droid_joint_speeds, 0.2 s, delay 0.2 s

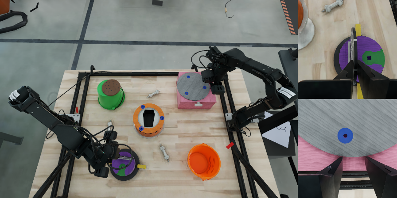R joints -61 85 62 -67 -1 -60, 214 -339 125, 0 3 -100, 100 -3 0, 31. L joints -36 80 57 -38 -15 -25, -166 164 149, -7 -52 -85, -99 14 0, 4. Camera -254 5 919, 44 1 -90, -1 -100 -2

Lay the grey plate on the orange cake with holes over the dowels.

[-0.06, -0.06, 0.15, -0.19, 0.00, -0.06, 0.62, 0.00, 0.00, 0.00, 0.00, 0.00, 0.00, 1.00]
